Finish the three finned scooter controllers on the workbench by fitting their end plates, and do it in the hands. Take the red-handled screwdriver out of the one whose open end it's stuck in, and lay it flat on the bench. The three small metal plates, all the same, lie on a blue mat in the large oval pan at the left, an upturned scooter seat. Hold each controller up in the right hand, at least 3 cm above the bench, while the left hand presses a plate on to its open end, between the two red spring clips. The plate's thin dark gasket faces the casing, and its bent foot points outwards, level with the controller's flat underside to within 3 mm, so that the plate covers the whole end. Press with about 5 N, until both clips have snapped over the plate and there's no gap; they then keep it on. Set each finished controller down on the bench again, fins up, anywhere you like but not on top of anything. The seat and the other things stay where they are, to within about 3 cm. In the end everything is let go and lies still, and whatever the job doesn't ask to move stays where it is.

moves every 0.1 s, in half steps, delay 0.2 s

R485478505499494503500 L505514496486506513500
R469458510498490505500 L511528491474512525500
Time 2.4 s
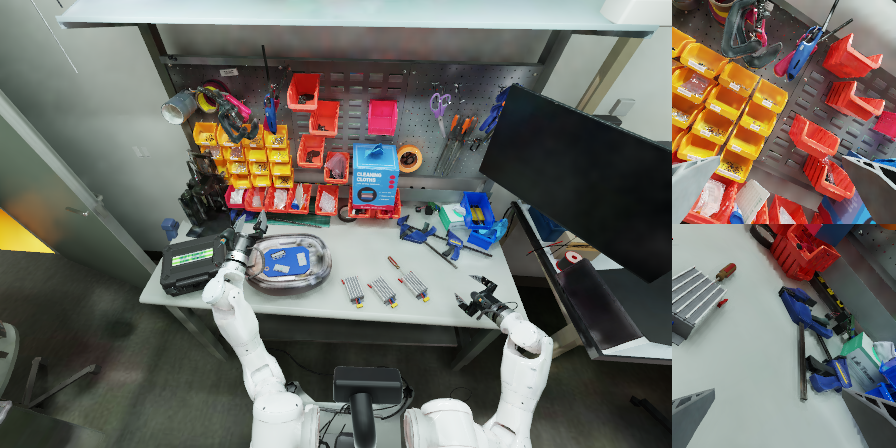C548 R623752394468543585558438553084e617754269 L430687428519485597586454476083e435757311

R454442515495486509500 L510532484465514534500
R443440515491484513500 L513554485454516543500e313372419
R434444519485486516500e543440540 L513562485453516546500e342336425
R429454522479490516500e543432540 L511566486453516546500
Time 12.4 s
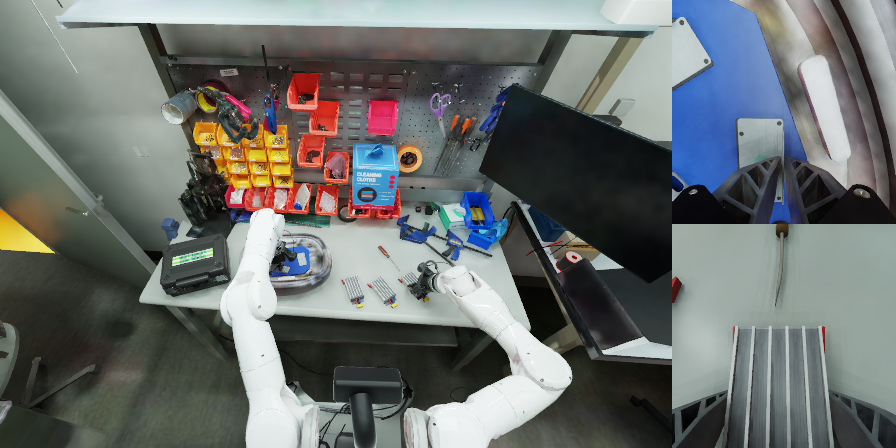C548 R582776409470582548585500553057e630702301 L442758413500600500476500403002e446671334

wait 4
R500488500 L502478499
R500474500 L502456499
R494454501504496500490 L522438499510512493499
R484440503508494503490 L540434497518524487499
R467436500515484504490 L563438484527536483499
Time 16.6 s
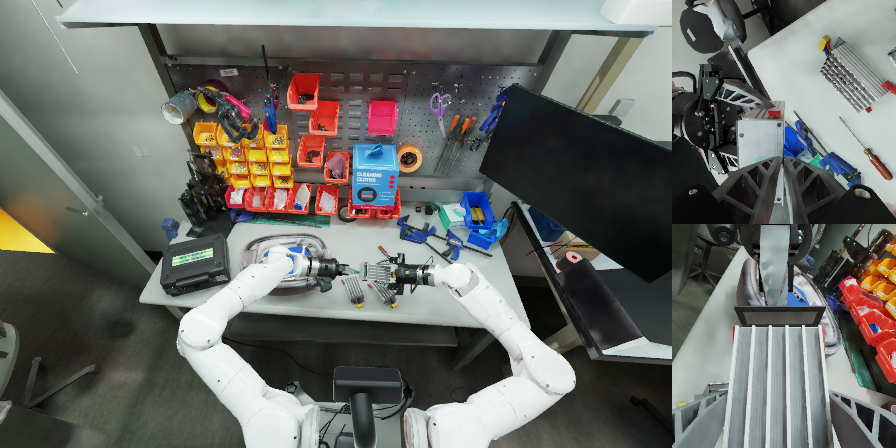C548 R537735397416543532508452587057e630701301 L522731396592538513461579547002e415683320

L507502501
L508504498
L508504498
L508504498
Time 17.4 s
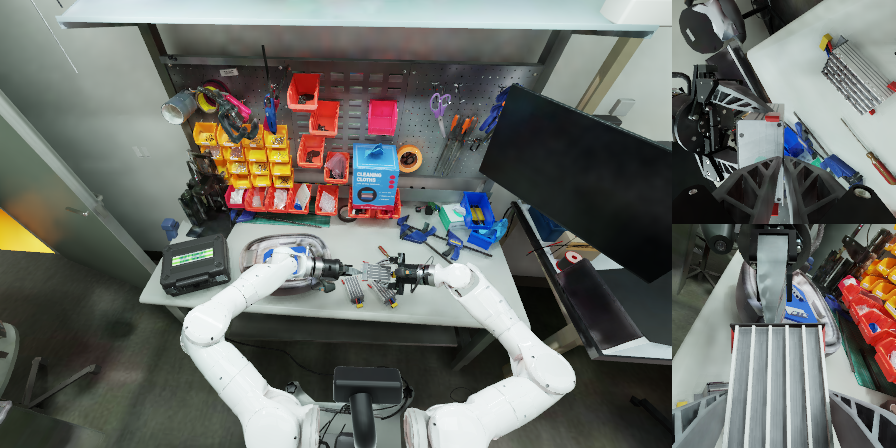C548 R537735398416543532509452587057e630701301 L525732397592538513461579547002e417683322

L505502497
R497498497 L505502497
R497498497 L505502497
R497498497 L505502497
R497498497 L504502498
R497498497 L503502497
R497498497 L500500500
R497498497
R497498497
R497500497
R497500497
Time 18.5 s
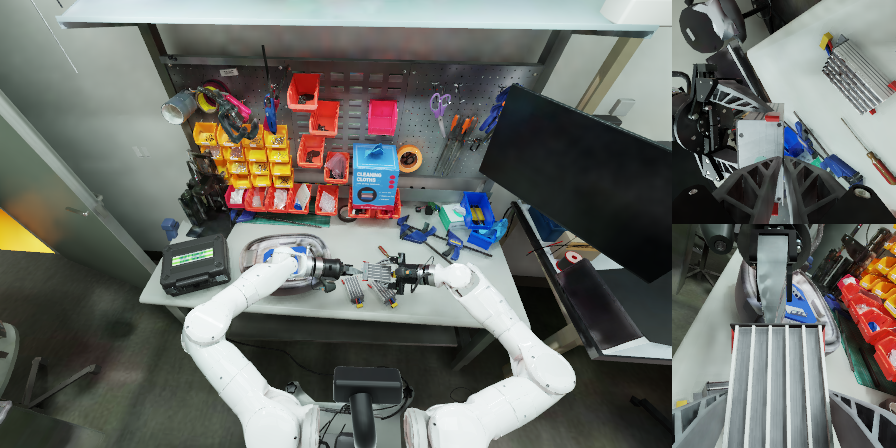C548 R537735398416543533509452587057e630701301 L525732397592537513461579547003e417683322

R497500497
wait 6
L500502500500500500514
L500502500500500500511
L500500500500500500507
L503496497
L503498497
L504498498
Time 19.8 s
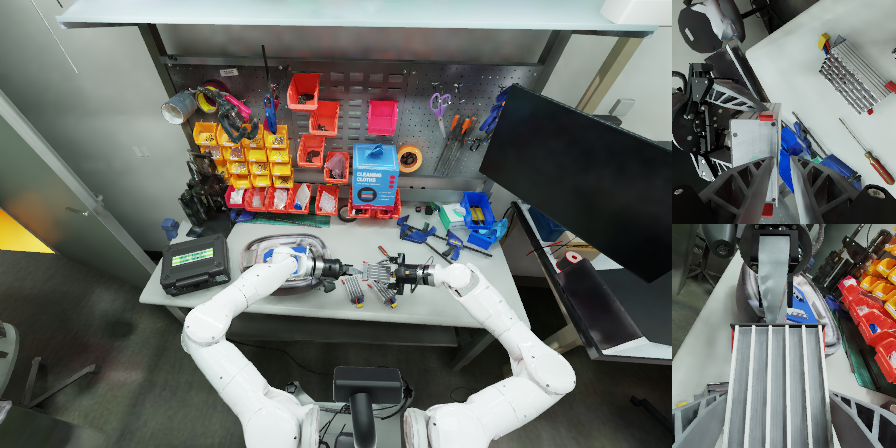C548 R537735397416543532509452587057e630701301 L525733397592538513460579547011e417683322

L501496497
L497494497
R503502501 L480488494
R503502503 L464482494
R526514508490514498490 L445480505499492507500
R544524515483526497490 L435480512498486514500
R569538521473542495490 L437480520497480521500
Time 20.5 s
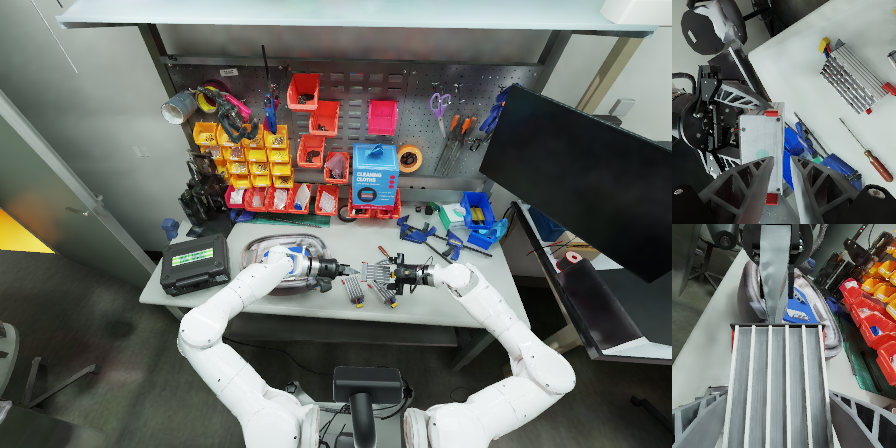C548 R538735397417544533511454588057e630701300 L518731397591540514458578546011e415682318

R586552524466552494490 L441488529495474528500
R597562524464556493490 L444492532497472532505
R599566523462558493490 L444496530495474533505
R597570524462558493490 L445504530495474533500
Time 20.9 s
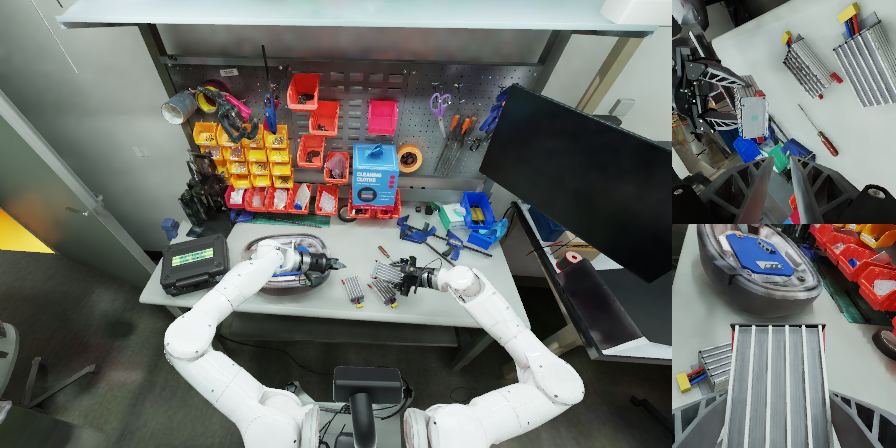C548 R553745402433557548540474588057e632701295 L506728403577557528436569534013e413676312

R597574524462558493490 L443506535496472535500
R592580524462554493490e491516524 L444512532494472534500
R587582522464550493490e488518532 L443514533495472533500
R564568519476536496490 L439522535496472535500
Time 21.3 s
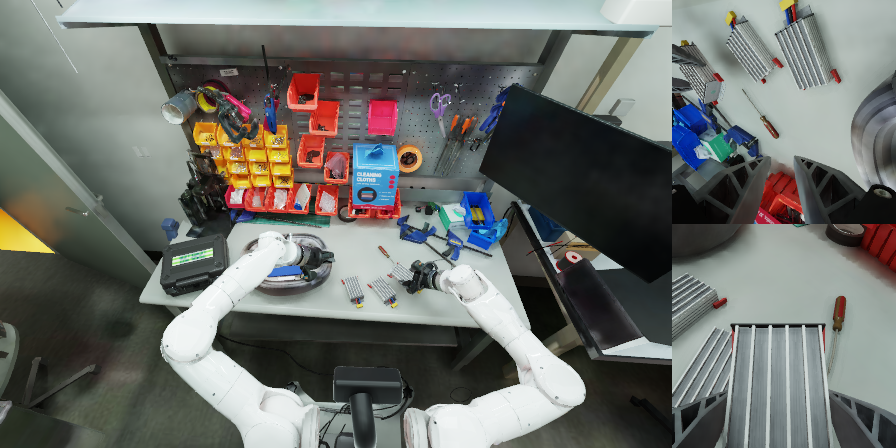C548 R573761406458575551573494568057e632702296 L495730409554575538416552516015e418666311

R544560515486524498490 L441526534496472535500
R527554505492514497490 L443530533494472534500
R515542500497504497490 L440534532494472534500
R507526497 L441540534495472533500e554494537
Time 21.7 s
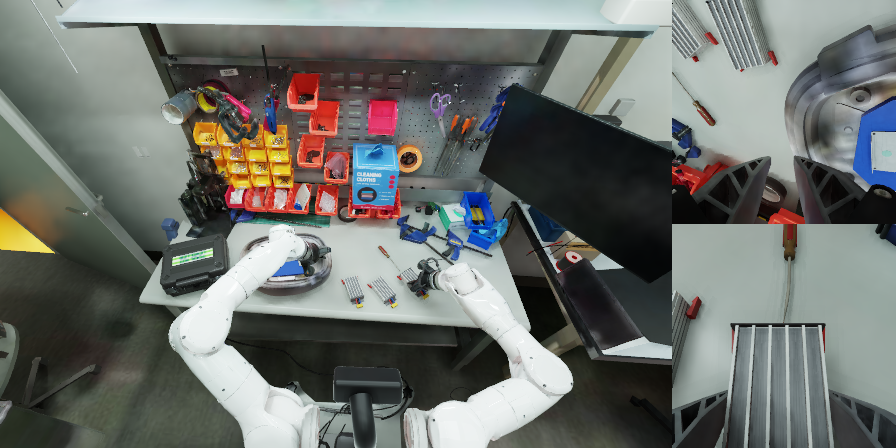C548 R581773409469581549584500554057e630705300 L483735416525587543405530496015e428659314

R510518498 L440544532494472534500e555504543
R509510500499502498508 L451542527494474529500
R511508499 L459536526496478526500
R511506499499502498520e500486500 L474522514498488514500
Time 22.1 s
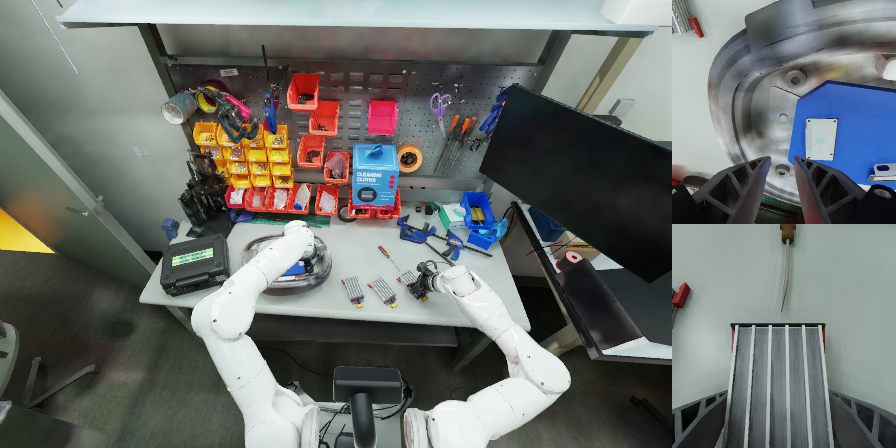C548 R581775409469582549584500554057e630705301 L470744423493591542403504474015e440657321

R510504498499502498520e501484497 L491508504
R516490488497502499512 L496500500
R516470482 L496500500
R499448483502504499500 L496500500
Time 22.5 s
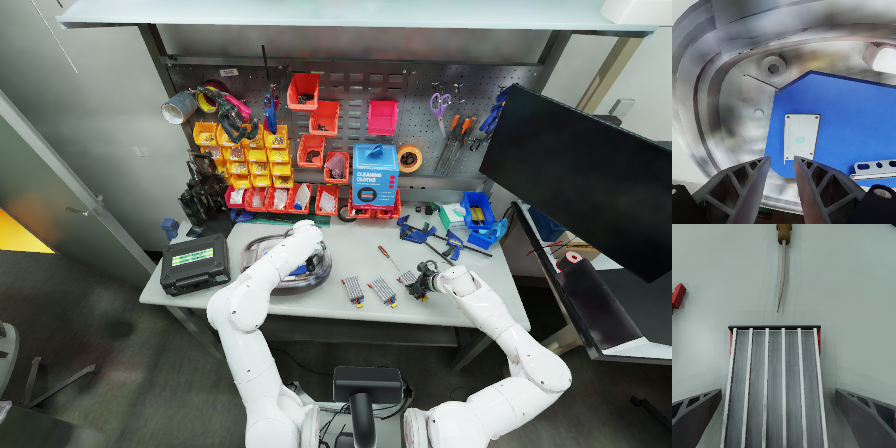C548 R582775408469582548584501553076e630704300 L469746424488590541404500471015e444658325

R477442478 L496500500
R430454477503508501508
R402468483503512501508
R373484477498510501500
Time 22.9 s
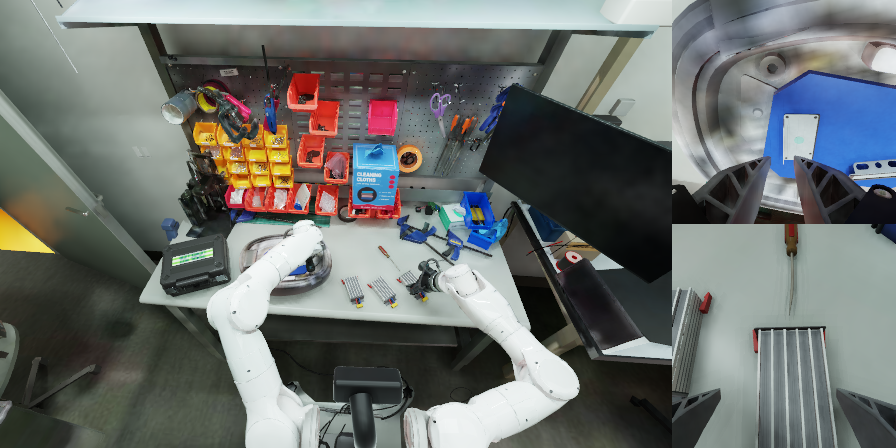C548 R577765405472582551587500548080e630703300 L468746424488590541404500471015e444658325

R370486481499512498500
R369490479499512498500
R372492480500512500500
R374498479499512498500
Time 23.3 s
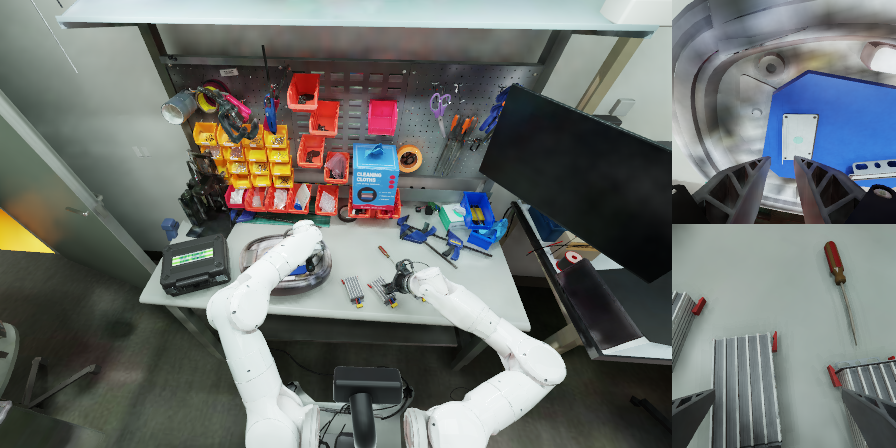C548 R551761401477581553592500540083e624701310 L468746424488591541404500471015e444658324

R375502478497512497500
R392502481498512496500
R413502487500512496500
R457504493498506496500
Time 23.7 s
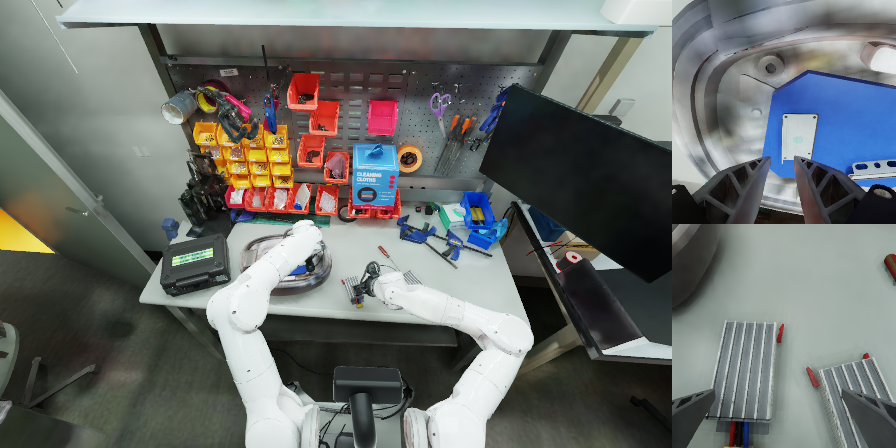C548 R524760397481581555595502531083e611698325 L468746424488591541404500471015e444658324

R496504500
R516502506
R512502503
R512502503
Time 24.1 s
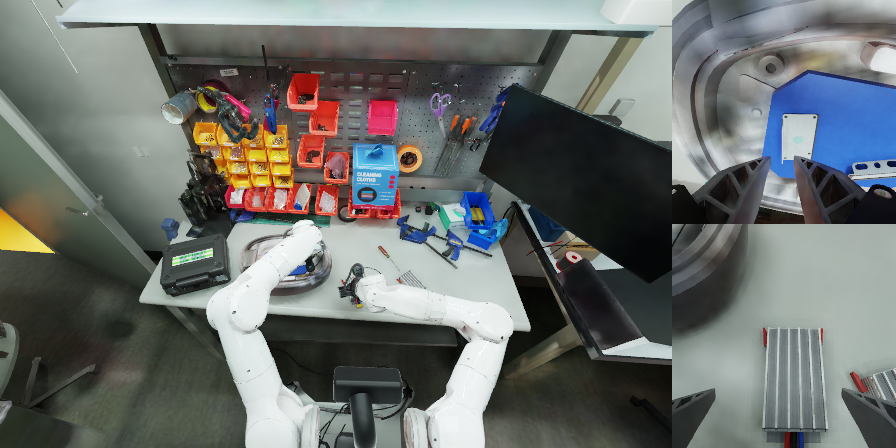C548 R517760396482582555595501530083e604697331 L468746424488591541404500471015e444658324

R514502502
R512504501
R507504501
hold
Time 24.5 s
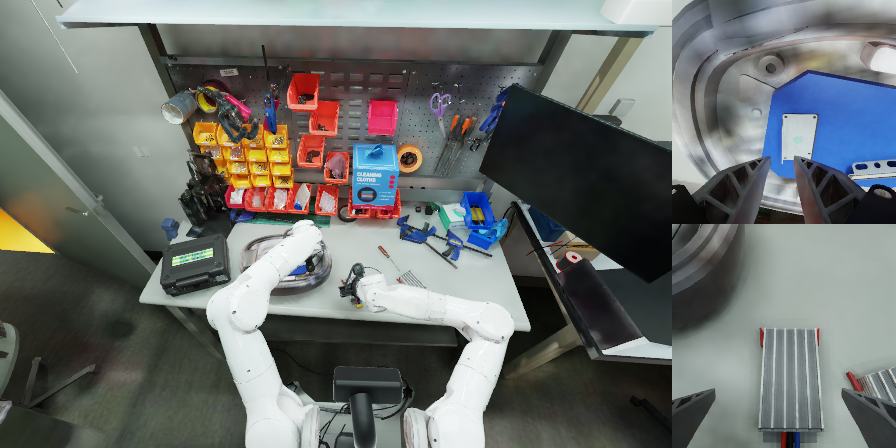C548 R519760396483582555596501529083e604696330 L468746424488591541404500471015e444658324

hold
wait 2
R502526510500500500493 L497518512
R502548519500500500493 L494534520
R504548514 L495534518
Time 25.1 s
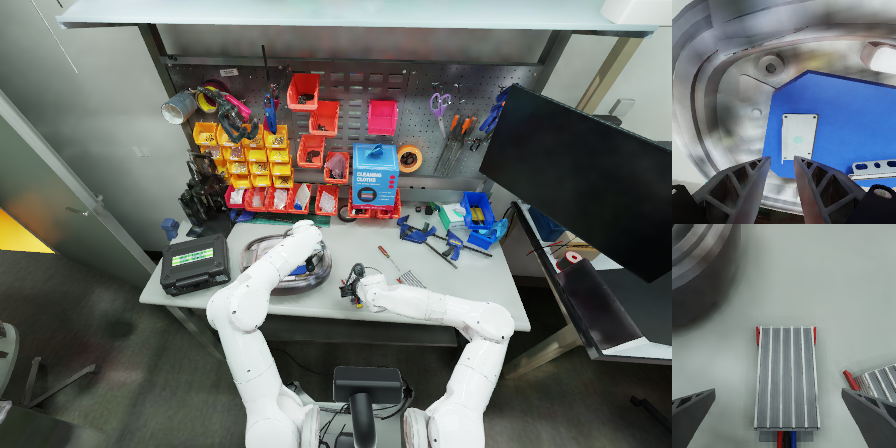C548 R519761398483582555596500529081e604697331 L468747425488590541404500471015e444659325

R500536513 L498524514
R496530515 L500520513
R497530512 L501520511
R496524511 L502518508
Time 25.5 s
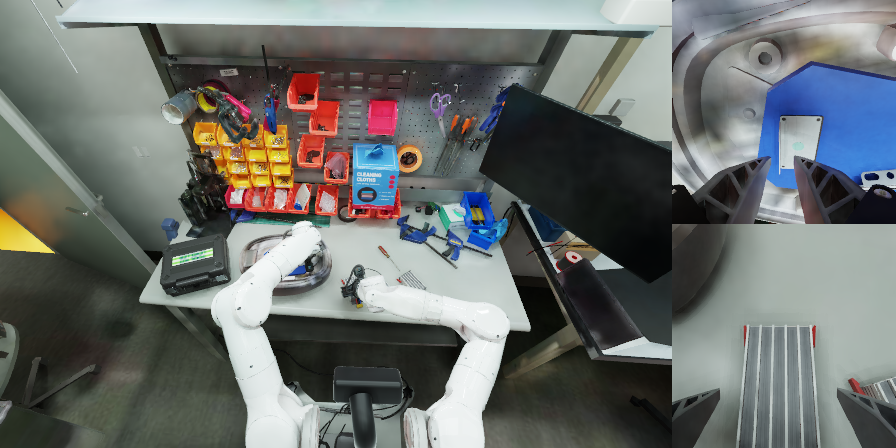C548 R520770401484582555596500528077e603700331 L467753428488591540404500471015e445662328

R496516506 L503510505
R495512504 L502508504
R496512506 L503506505
R496514506 L501508506
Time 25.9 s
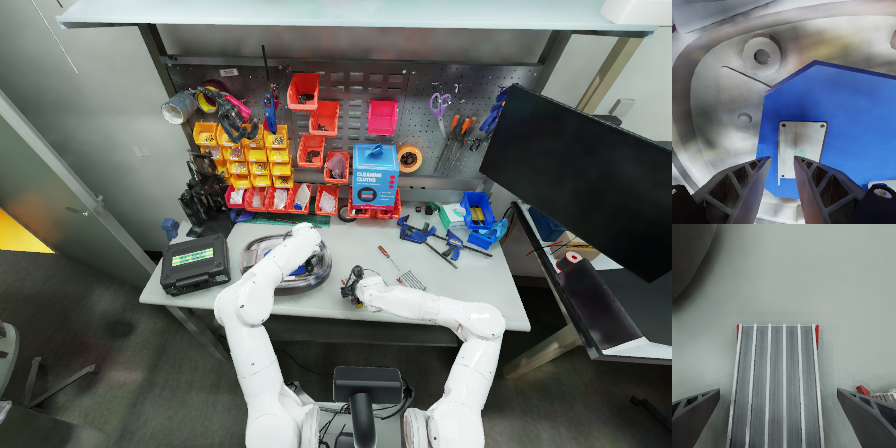C548 R519773403484582555596500528077e602702332 L466756429488591540404500471015e445664330

R494514507 L501508506
R494514507e492518506 L502510504
R495512504e495516503 L503508503
R496504502 L503504503
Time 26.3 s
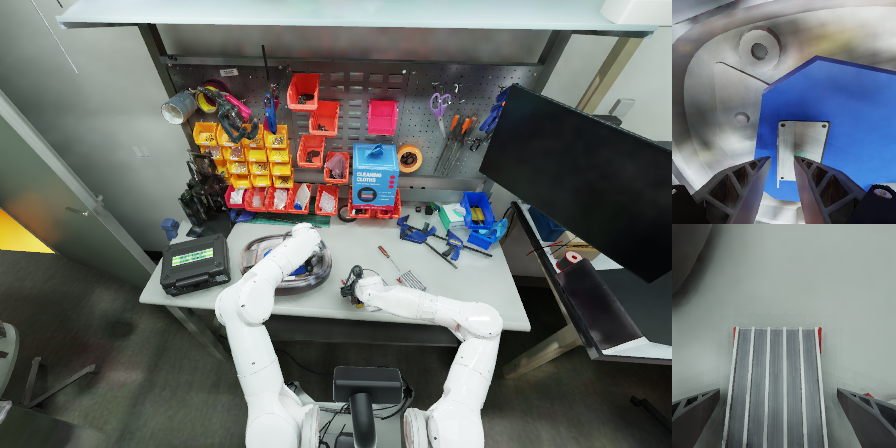C548 R519776404484582555596500528077e601703333 L466757430488591540404500471015e445664330

hold
R497498499502500499460 L503500501500502500484
R497498499502500499460 L503500501500502500484
R497500497500500500460 L503500501500500500495
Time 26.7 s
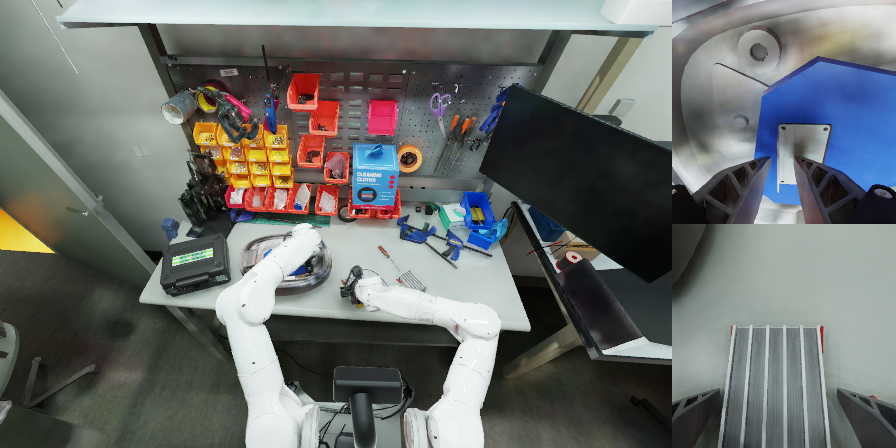C548 R519776405484582555596500528063e601704333 L466757430488591540404500471005e446665330

R497502499500500500460
R497502499500500500460
R500500500500500500460
hold
